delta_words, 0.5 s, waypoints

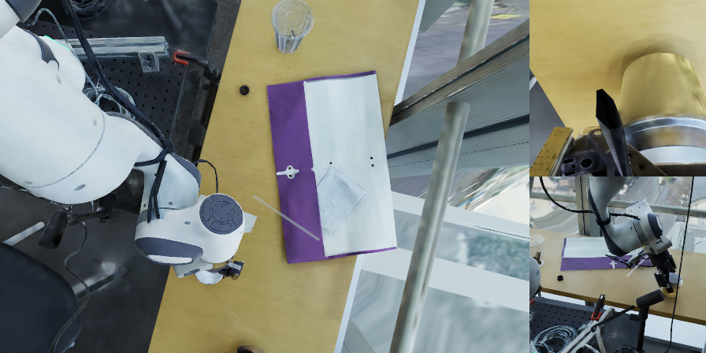R -131 824 -189, -19 88 -44, 93 1 -37, 74. Camera 867, 0 100 4, 100 0 0

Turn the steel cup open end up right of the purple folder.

R right 8 down 2 near 11 tipnear 2 ccw 1 tipleft 1 close 19
